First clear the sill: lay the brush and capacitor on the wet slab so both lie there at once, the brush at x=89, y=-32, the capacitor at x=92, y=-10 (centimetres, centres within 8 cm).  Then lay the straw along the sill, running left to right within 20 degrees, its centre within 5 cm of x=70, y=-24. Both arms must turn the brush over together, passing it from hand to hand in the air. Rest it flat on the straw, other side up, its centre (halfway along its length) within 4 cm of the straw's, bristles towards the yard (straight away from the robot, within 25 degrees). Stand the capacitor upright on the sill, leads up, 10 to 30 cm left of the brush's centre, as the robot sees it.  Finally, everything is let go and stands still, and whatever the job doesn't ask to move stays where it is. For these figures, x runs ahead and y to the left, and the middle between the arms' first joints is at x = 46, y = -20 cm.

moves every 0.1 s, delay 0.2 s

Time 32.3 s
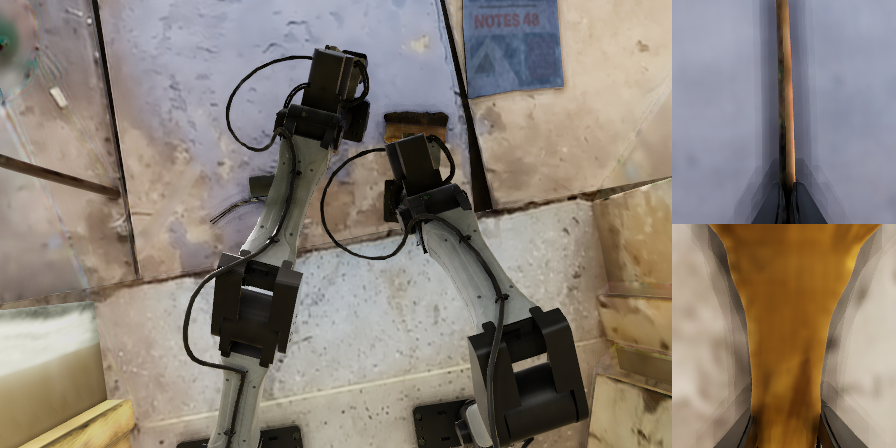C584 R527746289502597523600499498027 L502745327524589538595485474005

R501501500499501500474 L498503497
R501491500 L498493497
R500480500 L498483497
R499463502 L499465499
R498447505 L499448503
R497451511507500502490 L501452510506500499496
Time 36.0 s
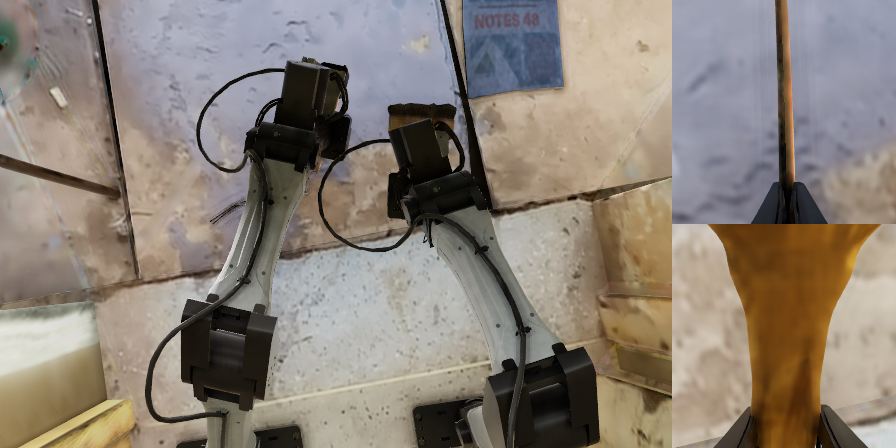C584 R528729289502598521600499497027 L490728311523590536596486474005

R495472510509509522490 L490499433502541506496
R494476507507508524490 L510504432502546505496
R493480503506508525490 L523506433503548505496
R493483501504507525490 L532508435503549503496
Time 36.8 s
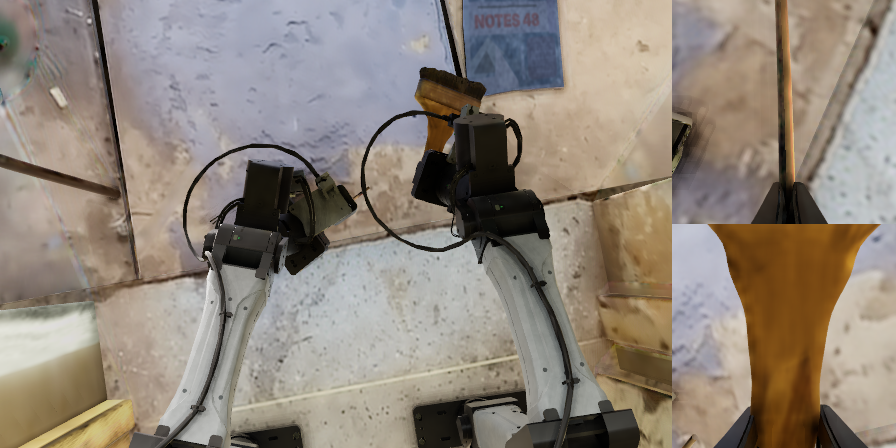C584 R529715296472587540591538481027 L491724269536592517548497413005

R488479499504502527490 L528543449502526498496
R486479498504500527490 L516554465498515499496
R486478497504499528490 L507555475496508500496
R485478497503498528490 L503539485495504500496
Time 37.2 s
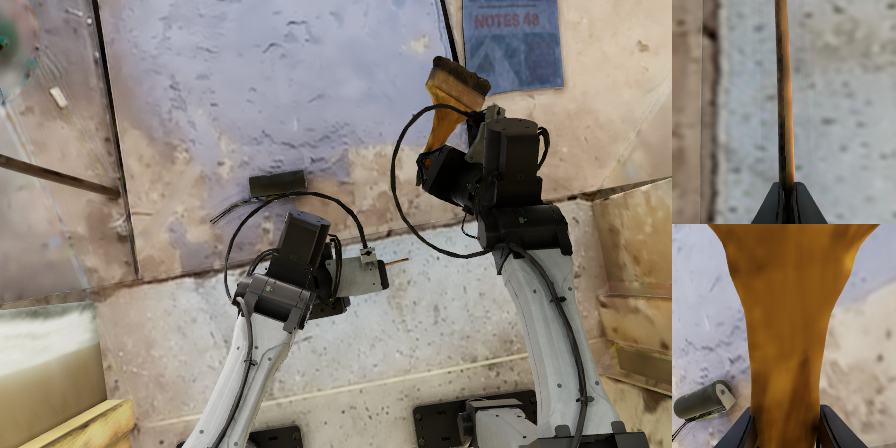C584 R528710298456576548578558478027 L500734253542590511519503402005

R484477496503497528490 L501529484492503502496
R482477494503495528490 L501519487493502501496
R482476493502494528490 L502515490494502501496
R481476491502492528490 L501515490494502501496
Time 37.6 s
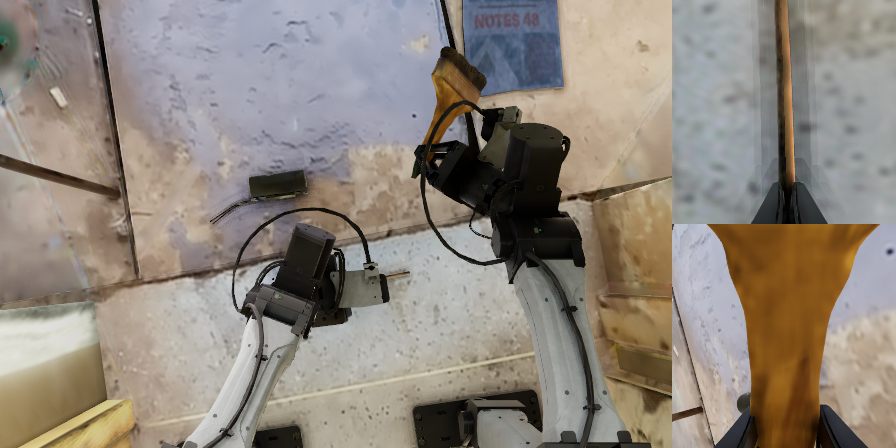C584 R526705299441561553562576481027 L501740252542590511517504402005

R480476490502491528490 L501515490494502501496
R479476488501489527490 L501512491496502500496
R478477487500487527490 L501507493497501500496
R477477486499485526490 L501503496498501500522
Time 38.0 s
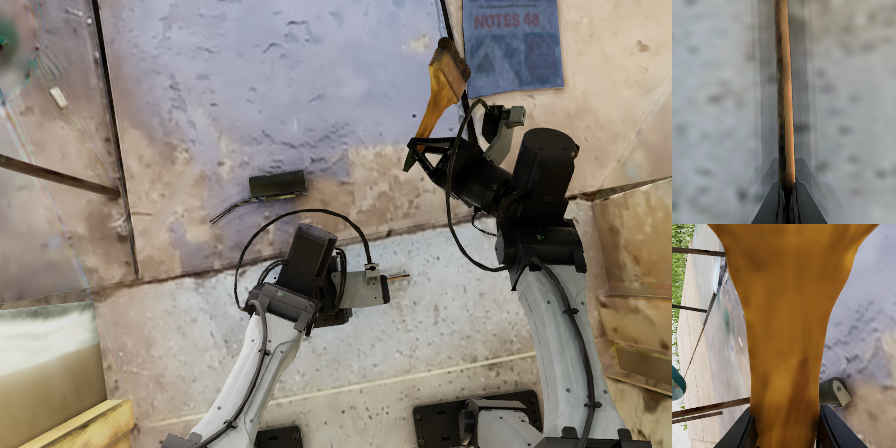C584 R521698300427542554542590488027 L501743250541591507516501401005

R477481485497483525490 L501501499499500500522
R476487483495481523490 L494485499500500500514
R474492483493479521490 L487468498
R474496482491478517490 L481453501501490494500
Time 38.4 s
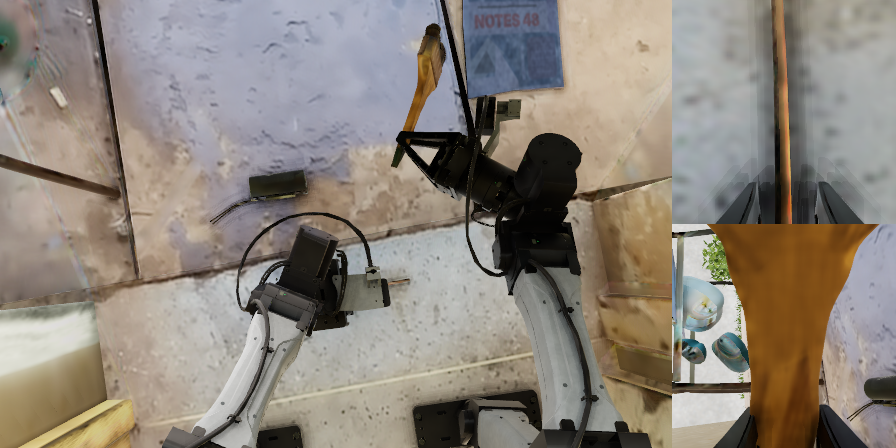C584 R516687300414518548521598501027 L501743249542591505515498401026

R472496482490477514490 L481441514506481487500
R473496482491478511490 L482440519505472480500
R476495485493480508490 L484445514501468477500
R480495488494483506490 L486452511496467474500
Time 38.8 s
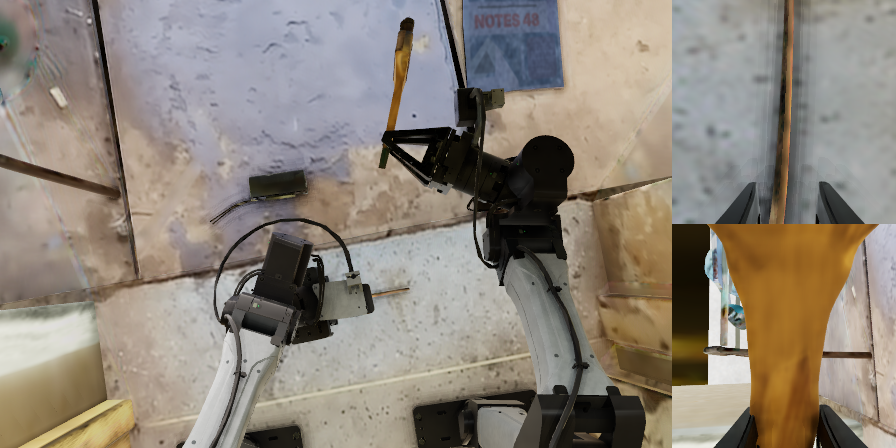C584 R509683298406505534506600502027 L493731247547588509528495404026

R483494491496486504490 L488456507492467472500
R488494494498489502490 L490459508488468470505
R492496496500492501490 L492458510487469468505
R494497497501494500490 L494457514486472466507
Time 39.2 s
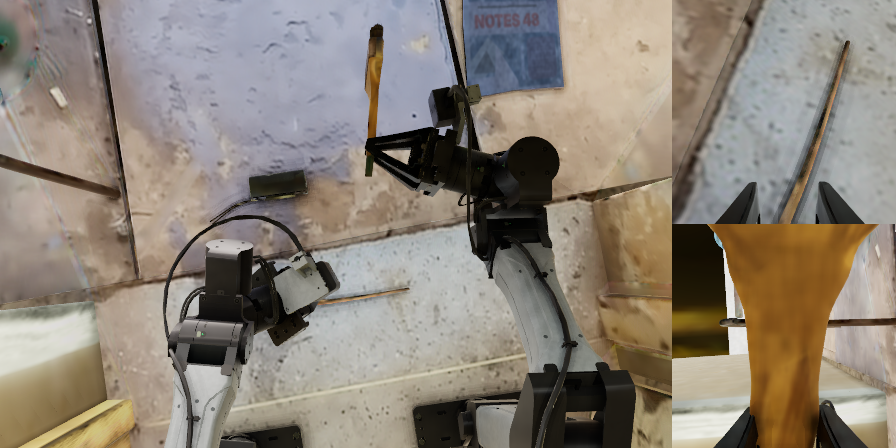C584 R505682295403501523500600496027 L488718251562574525556481419028

R495499498501494500490 L494456516486473465500
R495499498502494500490 L495456519485476464506
R495498498503494500490 L496454521483478462500
R496499497502496500490 L498456524480482461507
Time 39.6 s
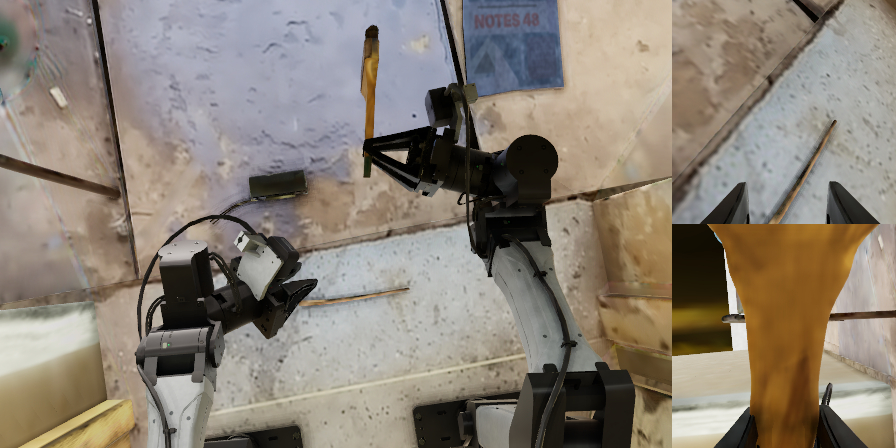C584 R504682295402501522500600495027 L485707258574555538565453441036

R497500498501497500490 L499458527477485459506
L500463532473489459509
L500464535469491458506
L502468542464496459509
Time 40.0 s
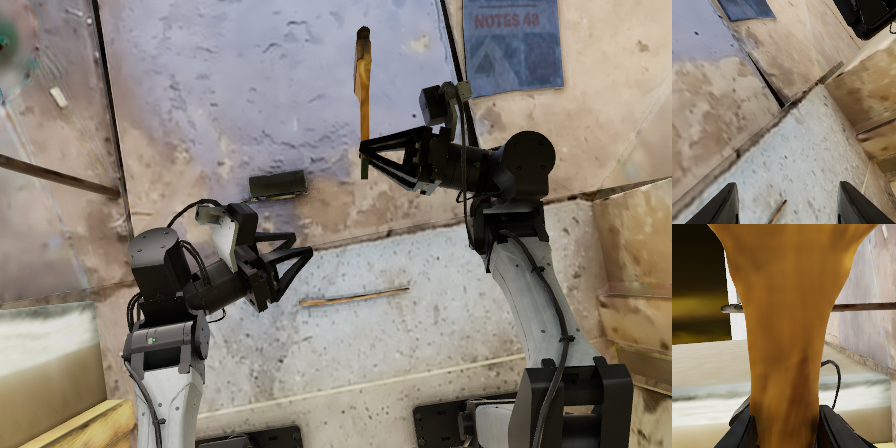C584 R503681294402501518500600496027 L485695269584530546551426455046

L504469547460500459507
L505471553458504464509
L508469556457506468506
L506476539466505478500
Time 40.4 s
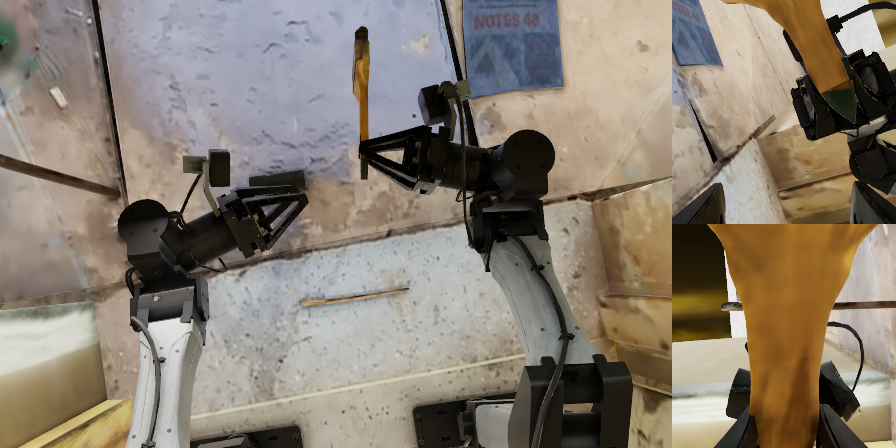C584 R503682294402501517500600496027 L485687286590507544520406474057

L502484518475502486500
L500487506487501493500
L499486505495500496500
L498487506
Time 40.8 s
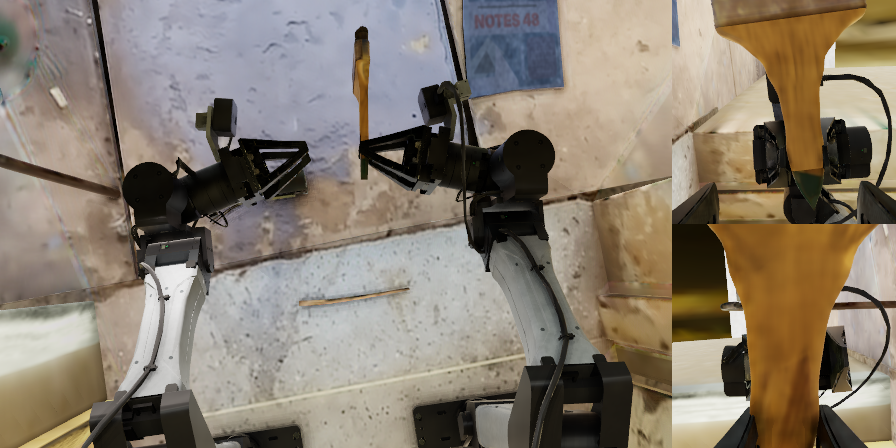C584 R503682294402501517500600496027 L487684294593502538502400501059

L498489506
L498492505
L498495504
L499497503
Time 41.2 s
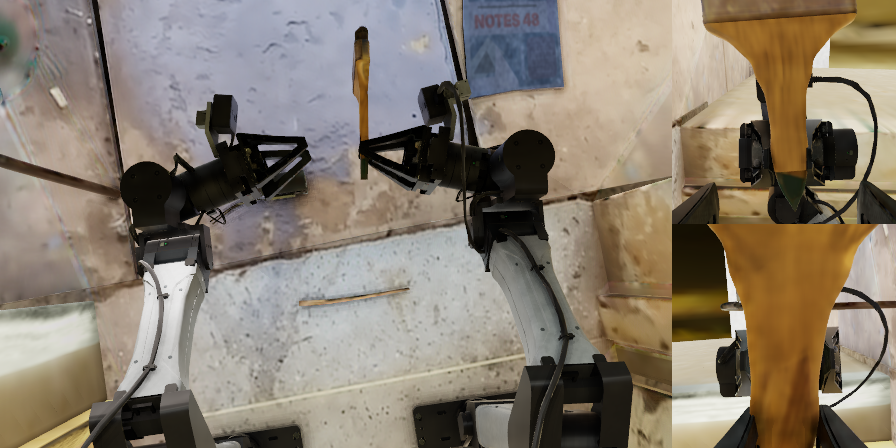C584 R503682294402501517500600497027 L487681295593501537500400503059

L499499502
L499500502
L499500502
L499500502
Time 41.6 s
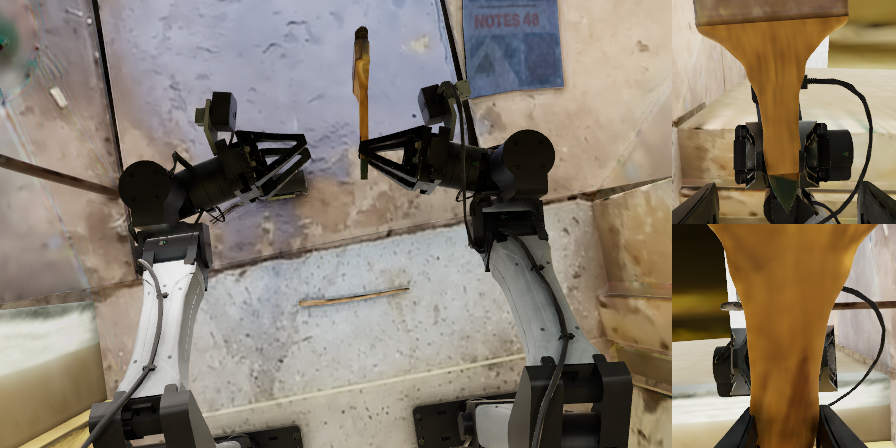C584 R503682294402501517500600497027 L487681295593500537499400502059

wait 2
L511501506499499501500
L523502512498499500500
L531502515499499501494
L530503514499499501494
L523502513
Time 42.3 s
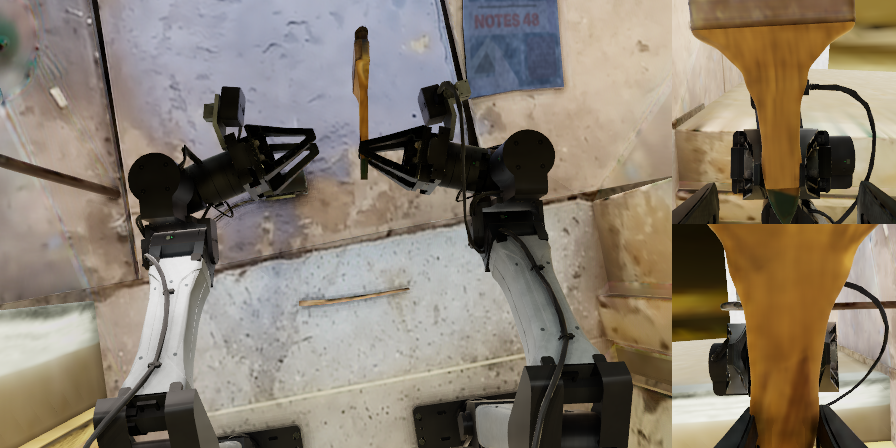C584 R503682294402501517500600497027 L493681298593501536499400505057

L518501511500498500500
L515502509
L513503507
L511501506
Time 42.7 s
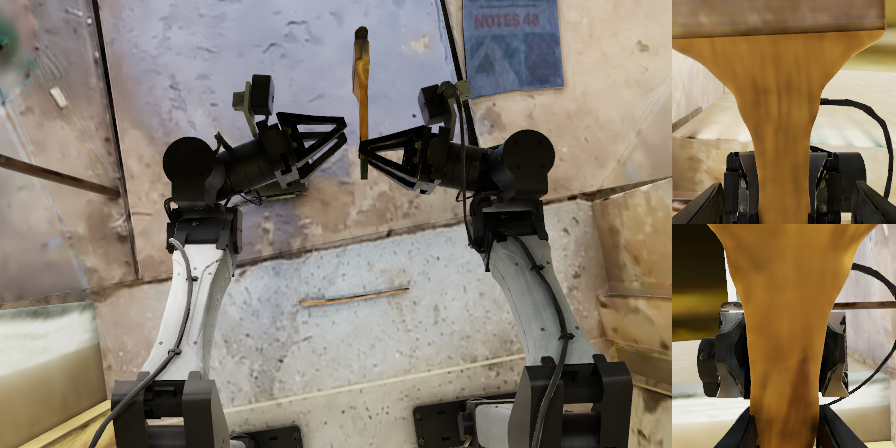C584 R503682294402501517500600497027 L500682301593502537500400506055

L510500505
L509499505
L510500504
L510500504
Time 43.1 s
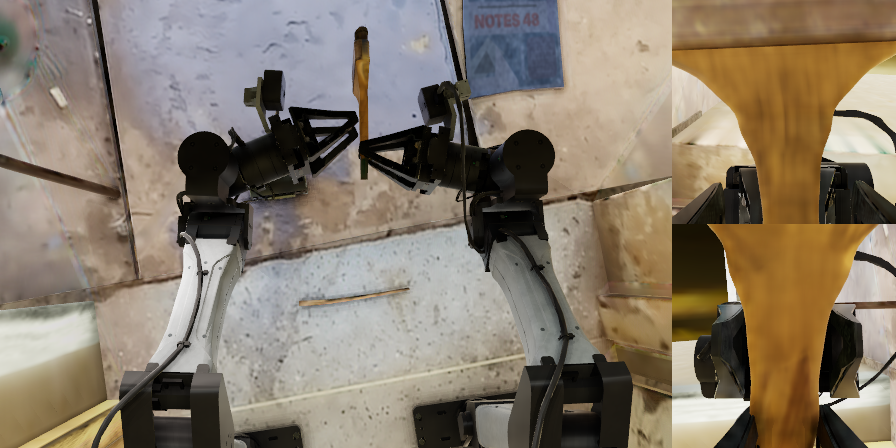C584 R503682294402501517500600497027 L503682303593502538500400505055

L507501502
L504501501
L502501501
hold
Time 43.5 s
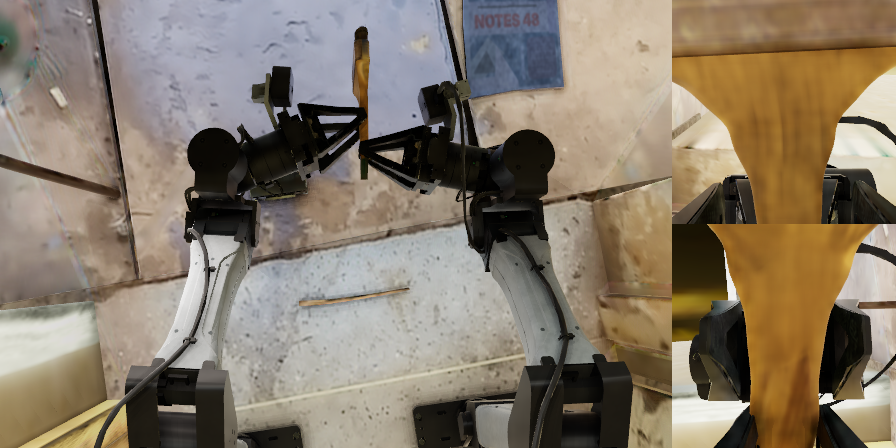C584 R503682294402501517500600497027 L505682304593502538500400505055

L502500500
hold
L501500499499500500460
L501500500499500500460
L500500500499500500467
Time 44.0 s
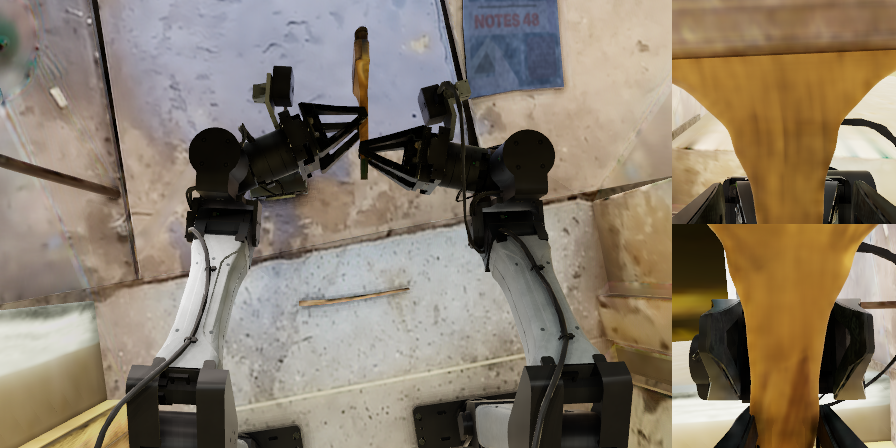C584 R503682294402501517500600497027 L505682304593502538500400505034

L500500500500500500467
L500500500500500500467
hold
hold
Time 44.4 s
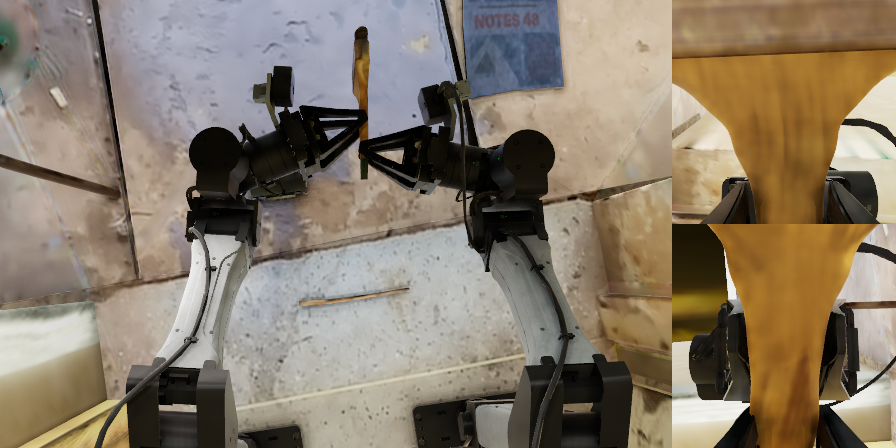C584 R503682294402501517500600497027 L505682304593502538500400506034

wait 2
R500499500501500500534
R500500500501500500534
R500500500500500500526
R500502499
R500502499 L500498499
R500502499 L500498499
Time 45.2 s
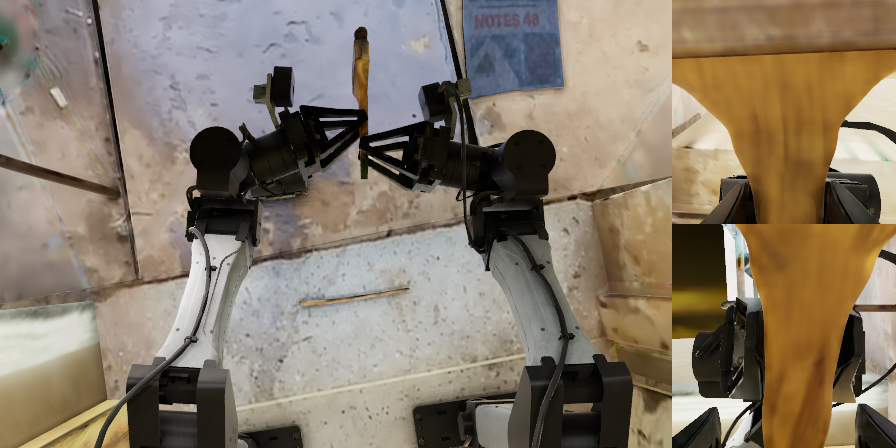C584 R503681295402500517500600499059 L505683304592502538500400507034

R500502499
R514502497498501500500 L500498499
R527502494
R540502491504513494500
R548502488509524488500
R546495486521527477500 L499504487497498502490
R544492492527528469500 L498509475493495504490
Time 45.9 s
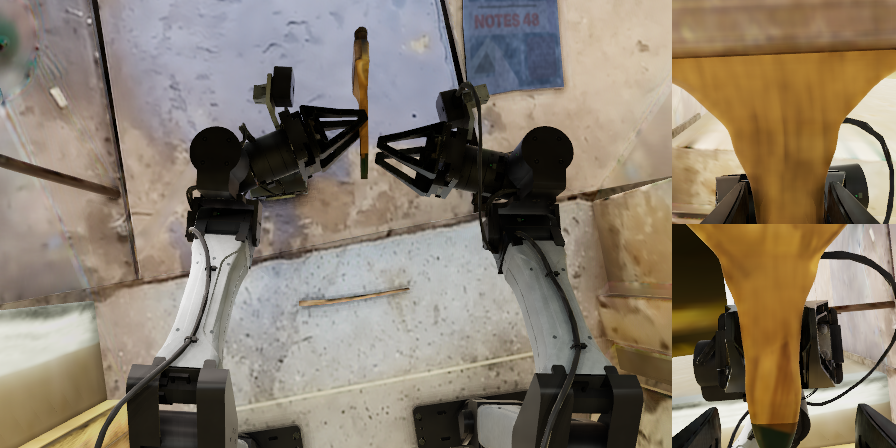C584 R512684292404506526503599488059 L505683304592502538500400507034

R542497497527525461500 L495517453486491511490
R543498501525522456500 L493514439485489517490
R543496503521517452500 L492511436489489526490
R545493504518513450500 L492512441494491532490
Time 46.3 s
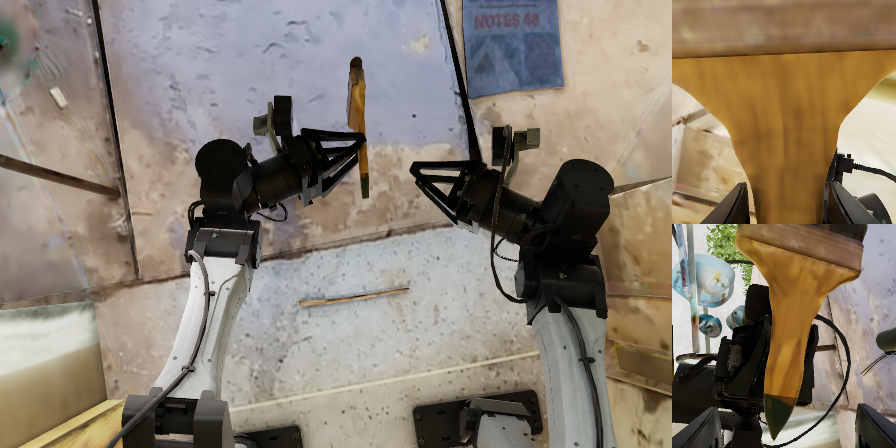C584 R523685287419531549532595494059 L504691292589521541507406534034

R545494504514507449500 L492520450496495537490
R545496502509503449500 L491528456497497541490
R544497501505497449500 L491528465499500543490
R543500501501494450500 L491520472503503544490
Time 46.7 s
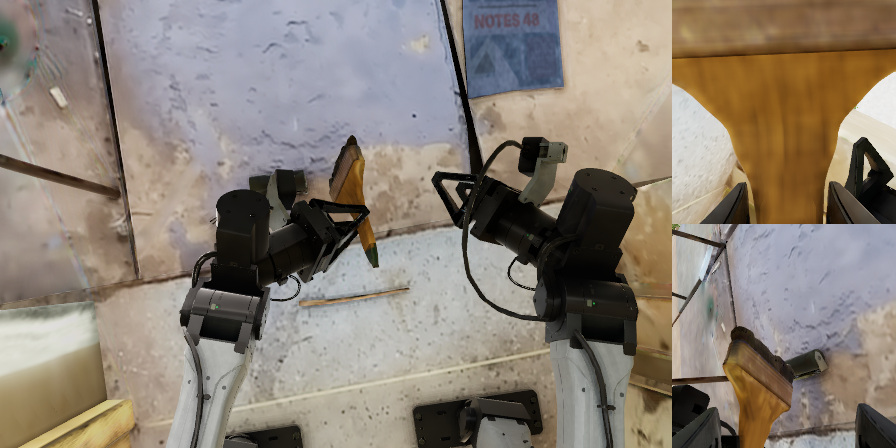C584 R534684284444560557571570496059 L505699269573559535537423552034

R542503500496489452500 L491516476506506543490
R542503498492487454500 L490519477506508543490
R542501498491484458500 L490523478507509543490
R541501498490483462500 L490527479507510543490
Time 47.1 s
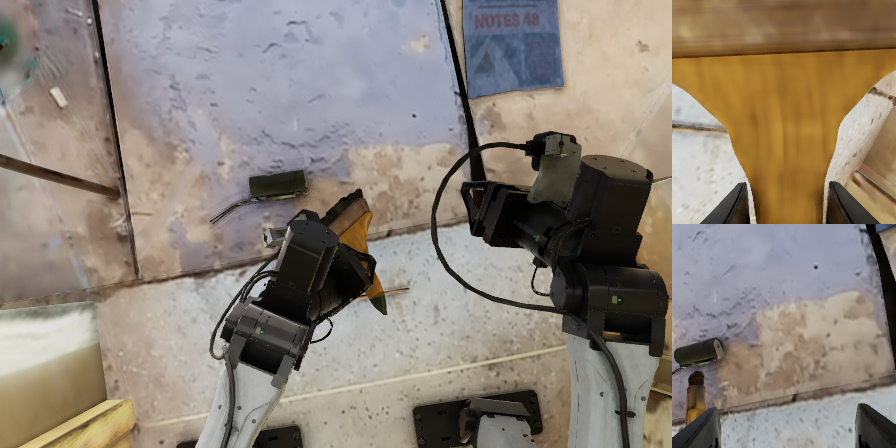C584 R545684282472584547595532501059 L506708255543587526572450549034

R530500500494488473500 L489536481506511544490
R519500502499492483500 L488541482506512544490
R510500501500496491500 L488550486507508533490
R506499500500498495500 L487558487506504522490
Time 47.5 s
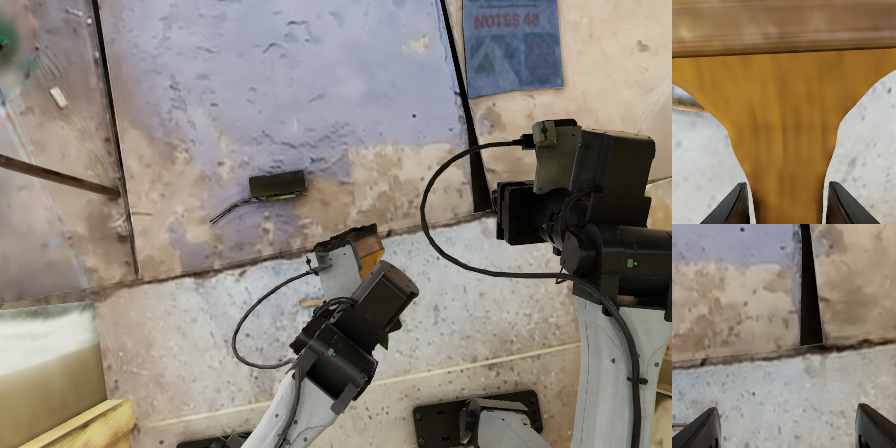C584 R553684281492593536599504513059 L508719245508597524593485532034

R504499500 L482561489503499515490
R502499500 L479559490500497511490
L481539493500496508490
L482521493499496507490
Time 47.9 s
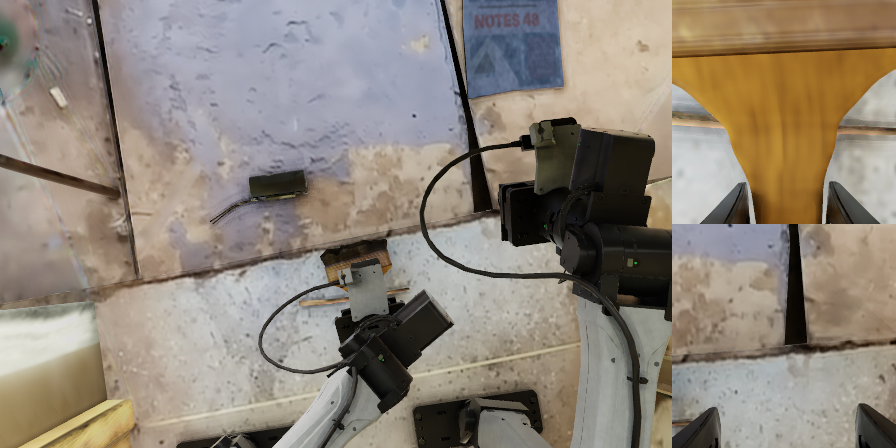C584 R554684281494593536599500515059 L510736243497596529597495525034

L485510495500496506490
L487507496500497505490
L487508496500497505490
L487508496500497505490
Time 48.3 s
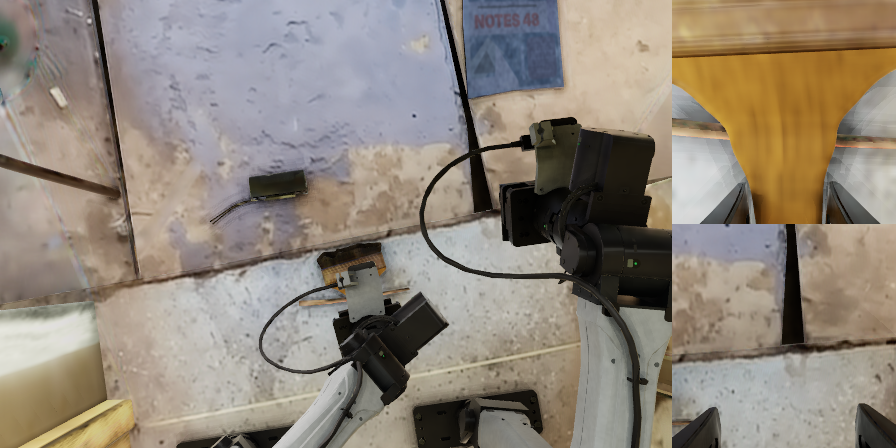C584 R555684281495593536599500515059 L508740242495596529597497525034

L488507496500498504490
L492505497500498503490
L494503498500499502525
L495502498499499502525
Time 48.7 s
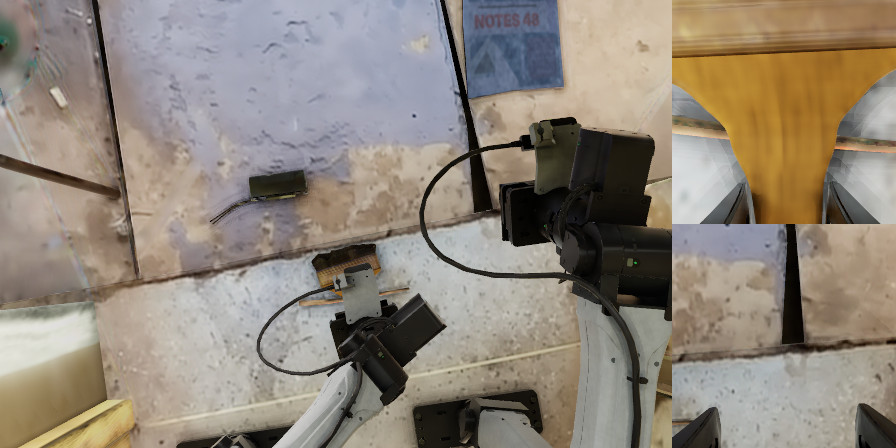C584 R555684281495593536599500515059 L506741242492595530596500527034

L498485493499500501521
L503466488
L510442488497505498500
L518422494497510494500
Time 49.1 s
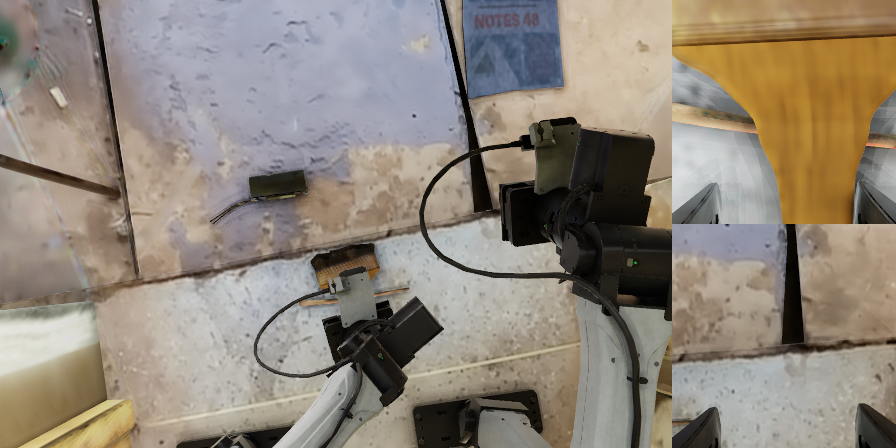C584 R555684281495593536599500515059 L501741237483596525596510527058

L511427512492520490500
L499441521485530489500
L485465531481538487500
L483480535480544484500
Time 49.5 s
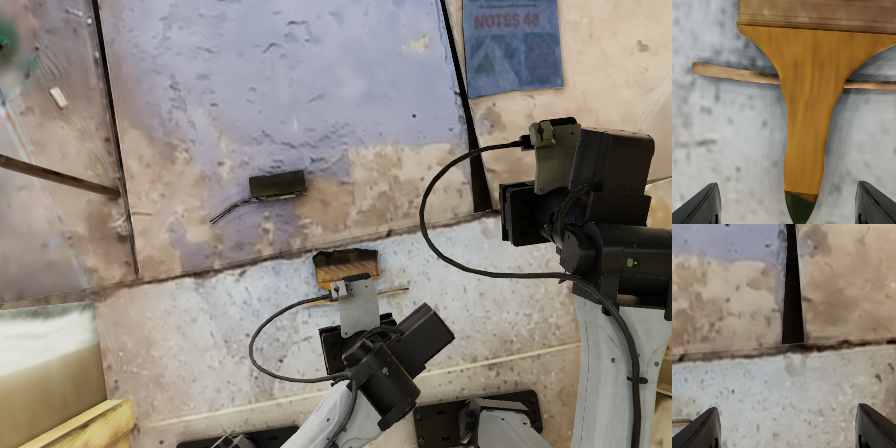C584 R555684281495593536599500515059 L500720238485597517598512517058

L484490535482549480505
L486495535484551477505
L487494536491552472506
L488492539496551468500
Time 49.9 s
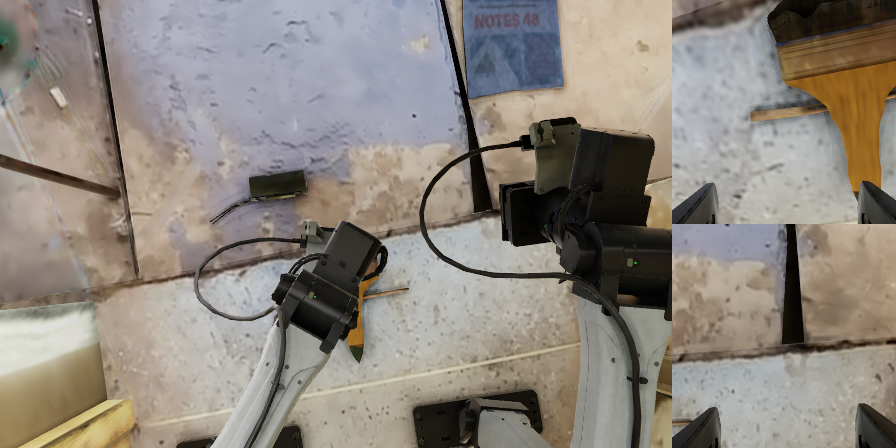C584 R555684281495593536599500515059 L487718250498600497599502483062

L488491539503549464505
L488490541508547462500
L488489542515544461505
L488489545521541460500
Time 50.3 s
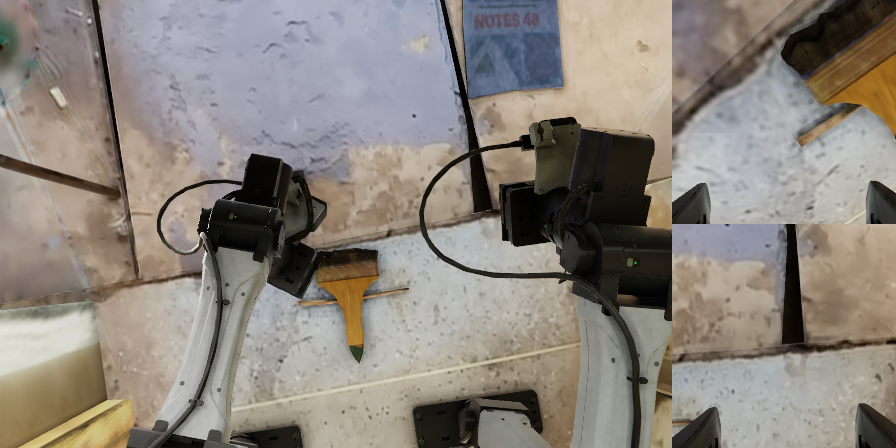C584 R555684281495593536599500515059 L476719261521596484582474449068

L487489546528537461505
L485489548532534462500
L484491550537531464505
L483493553541528466500
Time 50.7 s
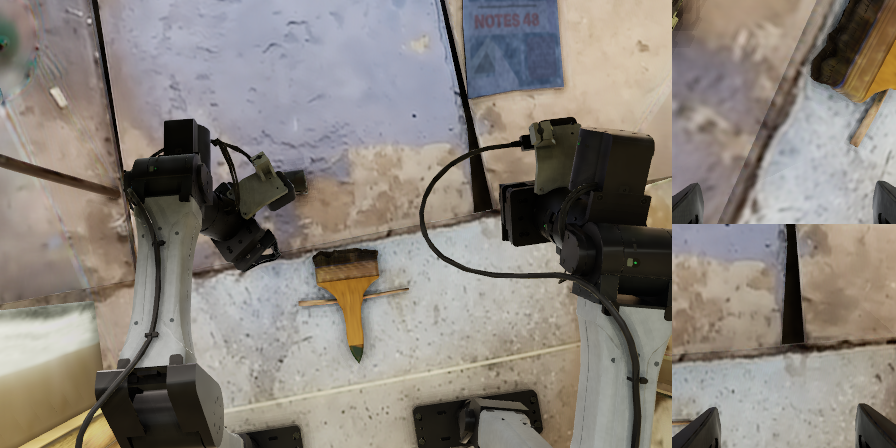C584 R555684281495593536599500515059 L466721272546588486550461422074

L483498552544523470500
L483501553545520473500
L492495540536514480500
L500488527526509486500
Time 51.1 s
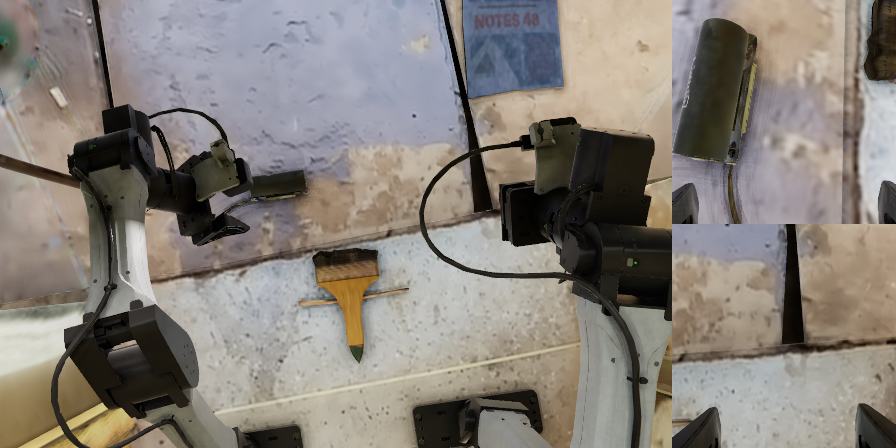C584 R555684281495593536599500515059 L457726285566575499523479405077

L505481518518505490500
L506481516514502492500
L505482515511501493500
L504483514510500493500
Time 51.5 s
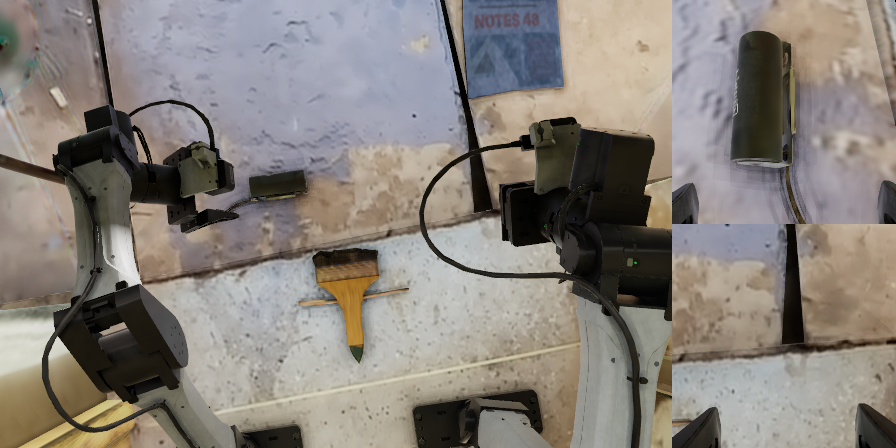C584 R555684281495593536599500515059 L456728288571570504515491402077

L504486511508500494500
L504491507505500495500
L502494504502500497500
L501497502
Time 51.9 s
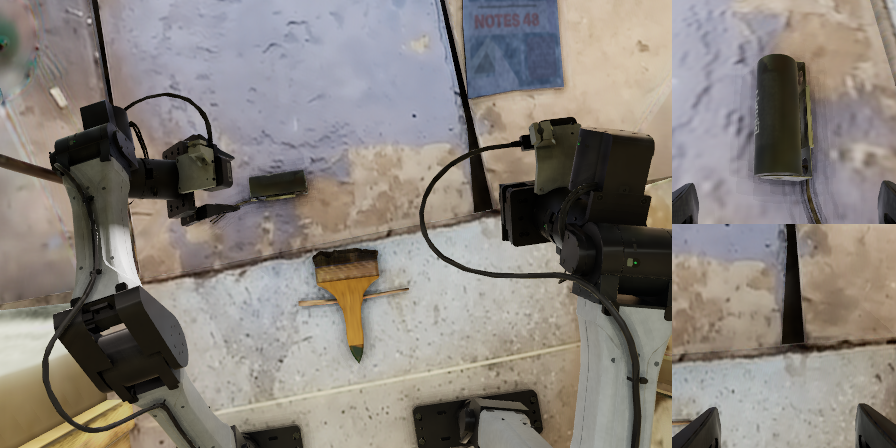C584 R555684281495593536599500515059 L457725291574566509514498401077

hold
L500503499
L500503499
L500503499
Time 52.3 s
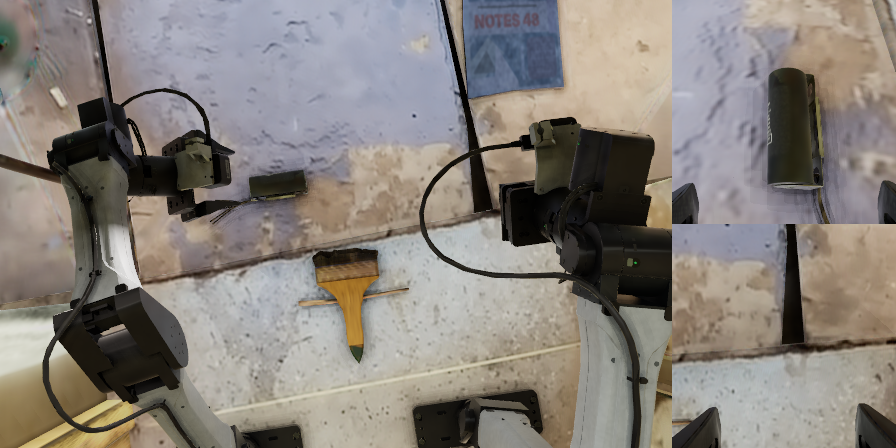C584 R555684281495593536599500515059 L457723293575565511514500401077

L499501499
L499500499
hold
hold
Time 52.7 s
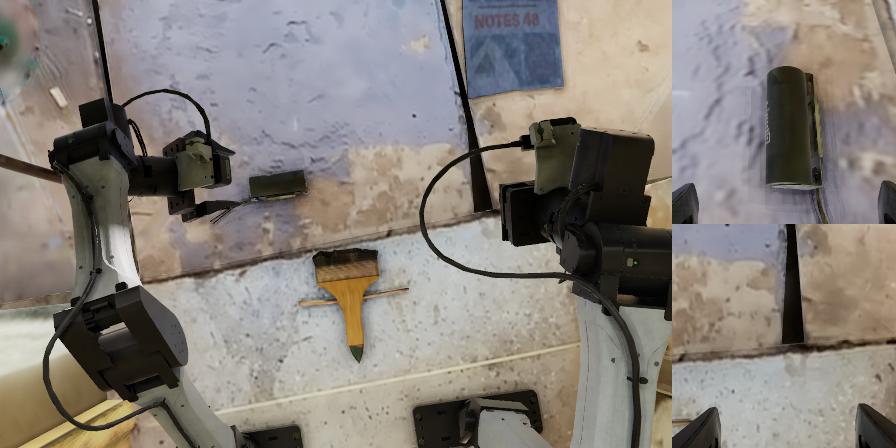C584 R555684281495593536599500515059 L457724292575565510514499401077

hold
L509512499
L519524500
L519523495
L526523492495500498494
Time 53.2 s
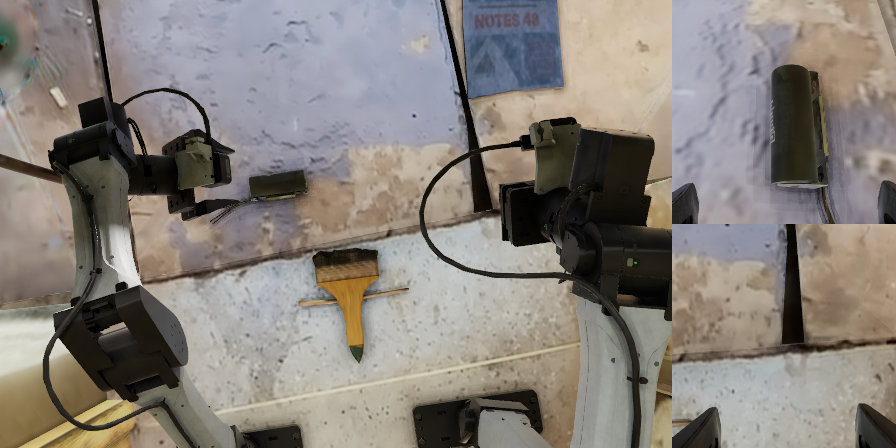C584 R555684281495593536599500515059 L457727294575566512514503401077

L526526495497499499494
L526526494497498499500
L527527493495499498500
L526527494496498498500
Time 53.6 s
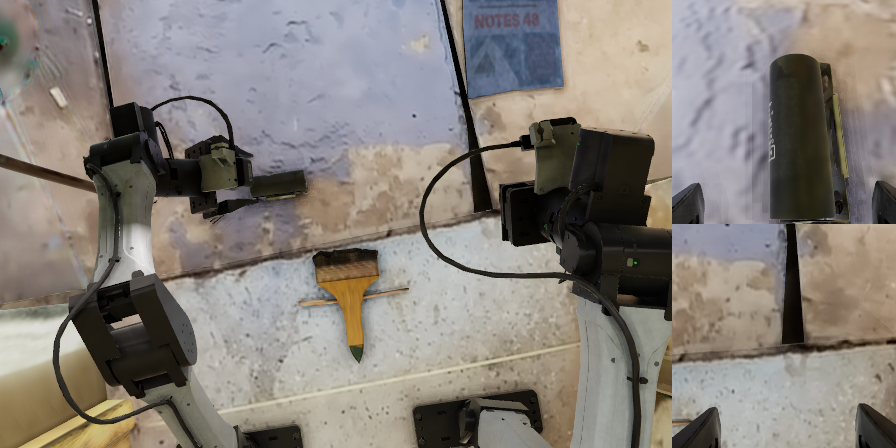C584 R555684281495593536599500515059 L464737294574566511513502401072

L519519495496498498500
L513512490494498497500
L507505492495499497500
L505504493496499498500
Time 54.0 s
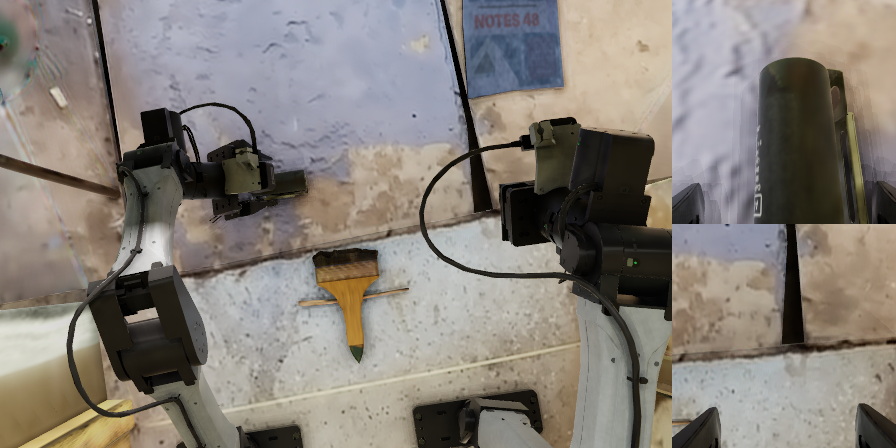C584 R555684281495593536599500515059 L470743295574566512514502401072

L505504493497499498500
L505504493497499498500
L505503494498500498500
L504501497
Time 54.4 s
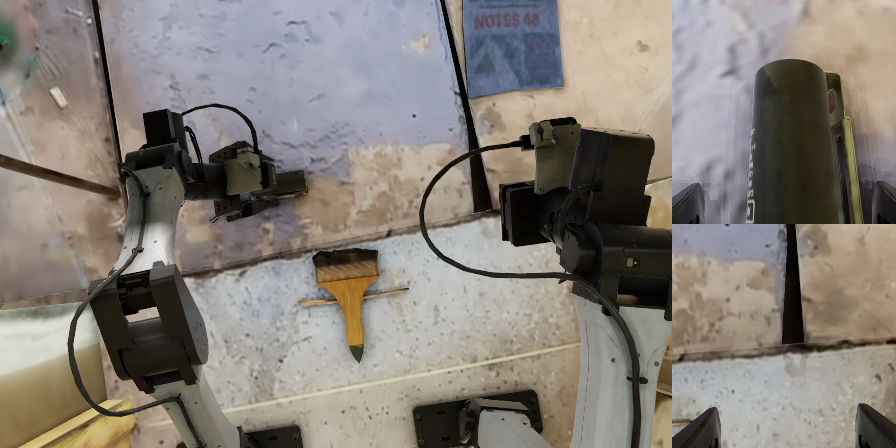C584 R555684281495593536599500515059 L470744294575566511515500401072

L503499499
L502500499500500500460
L501500500500500500460
L500499500500500500460
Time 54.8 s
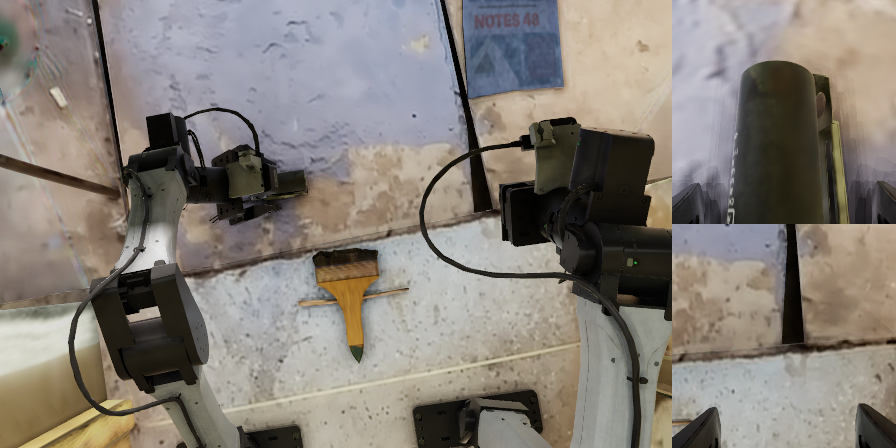C584 R555684281495593536599500515059 L471744293575565510515498401051

L499499500500500500460
L499499500500500501460
L499499500500500501460
L499489500
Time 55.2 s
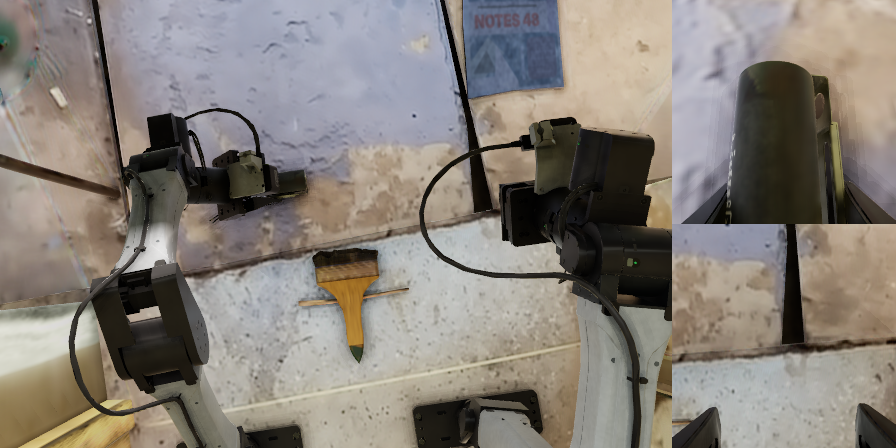C584 R555684281495593536599500515059 L471744293575565510515498401044

L499478500
L499462502
L498445508505500501490
L497448514509500502490
L497457517512500502490
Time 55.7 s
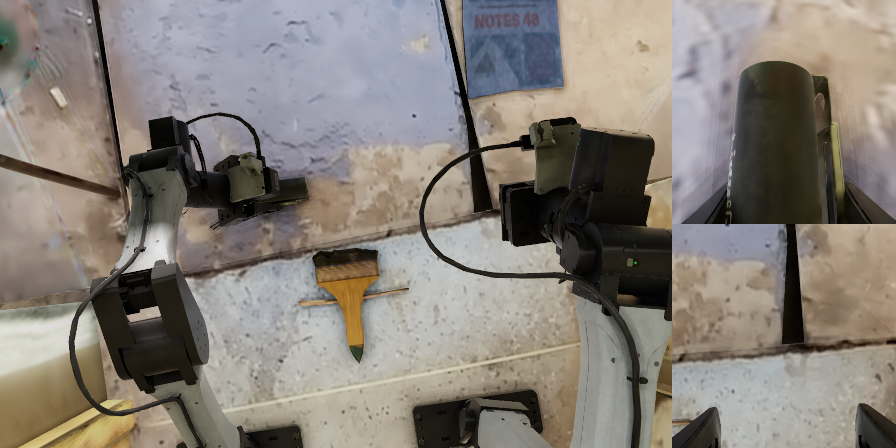C584 R555684281495593536599500515059 L472741289576564504515489402044

L497470513509500502490
L498478509506500501490
L498479509506500501490
L498479510507500501490
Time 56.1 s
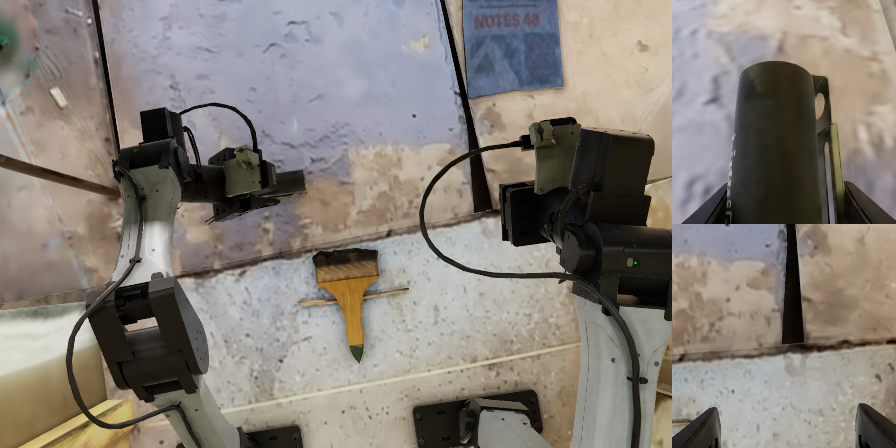C584 R555684281495593536599500515059 L471735291576565507515493401044

L498482508506500501490
L499485505505500501490
L499491503
L500497501
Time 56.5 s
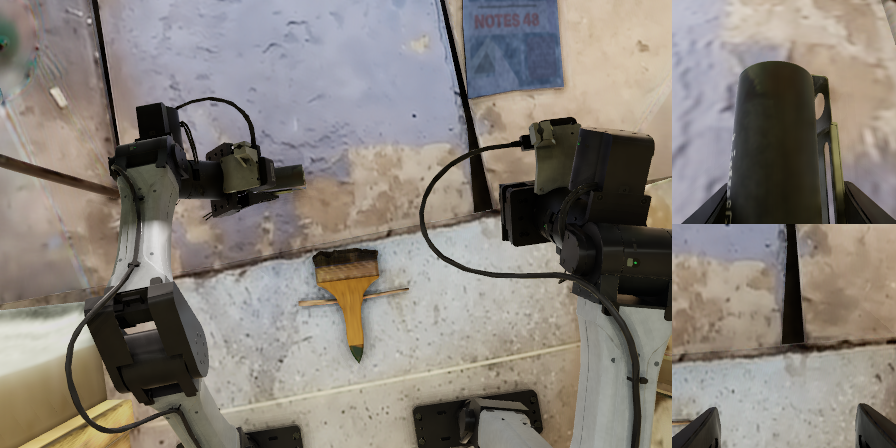C584 R555684281495593536599500515059 L471731293575565510515498401044

hold
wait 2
L496496491496501506490
L492490482492502513490
L486482474489504524490
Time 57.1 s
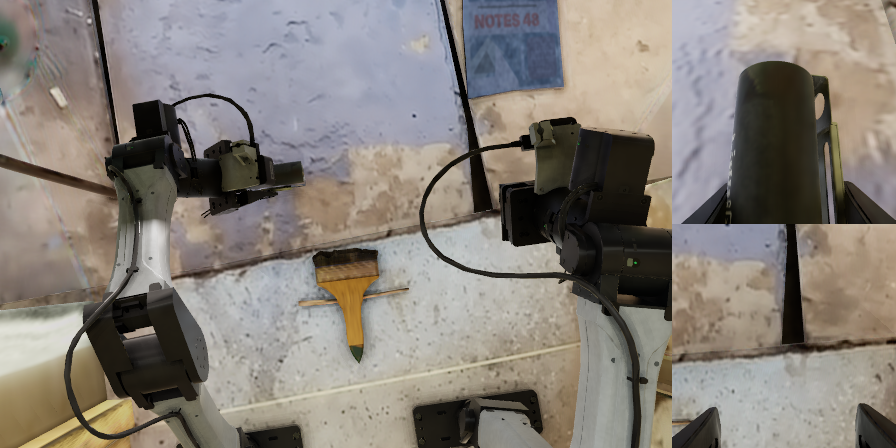C584 R555684281495593536599500515059 L471730292575566509515497401044

L481477471489505533490
L476479469489506540490
L472485467488505544490
L468493465489505547490
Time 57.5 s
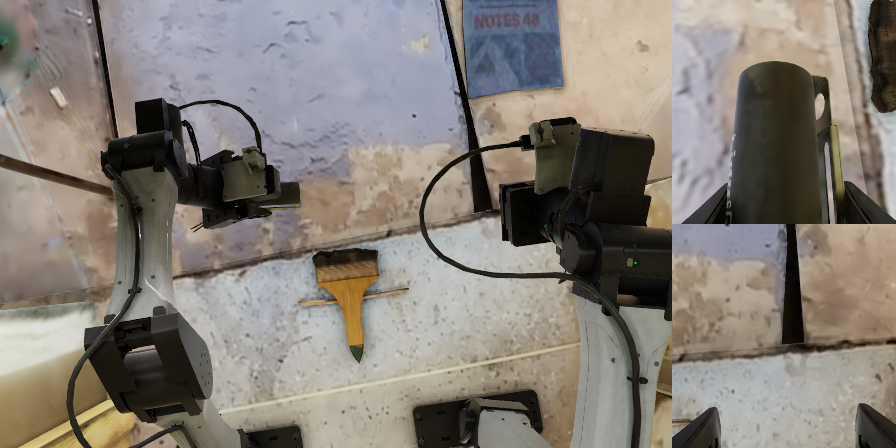C584 R555684281495593536599500515059 L469721282557582495511486402044

L466496464491504549490
L464498462494504550490
L462501457494503551490
L459505455496503551490
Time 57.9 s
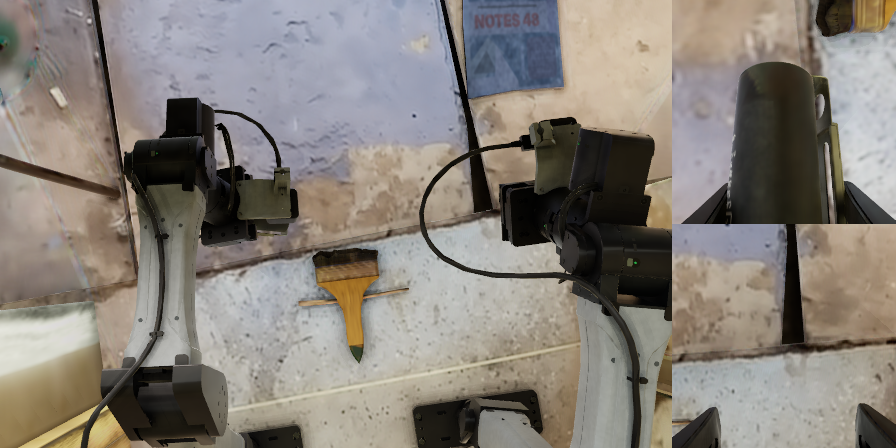C584 R555684281495593536599500515059 L464715272516598486510484402045

L458507455499503552490
L456509455503505552490
L455509456507506552490
L456519458507505543490
